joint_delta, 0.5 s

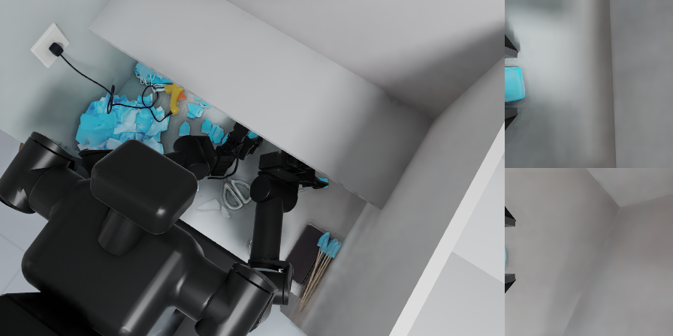R joints -7 -7 28 -83 -54 -1 -82, 444 -241 73, 36 -61 -71, -86 -51 0, 41. L joints -8 8 -44 -76 34 19 38, 464 23 18, 77 -5 -64, -7 -100 0, 44. Camera 54 -233 1431, 21 13 -97, 54 -84 0

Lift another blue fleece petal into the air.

R523534449491537531519502 L500500500500500500500496
